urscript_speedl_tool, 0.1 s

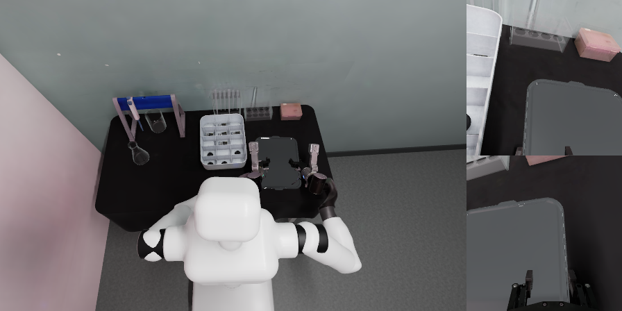R 333 1213 612, -15 63 76, 97 23 -1, 48. L 145 1211 618, 19 61 77, 96 -27 -3, 60. Camera 1236, 0 88 47, 100 0 0

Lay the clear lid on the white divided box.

speedl(in_tool([0.032, -0.016, -0.022, -0.13, 0.01, -0.16]), a=5) # right
rq_move(83) # right
speedl(in_tool([0.006, 0.003, -0.006, -0.05, 0.01, -0.08]), a=5) # left
rq_move(42) # left
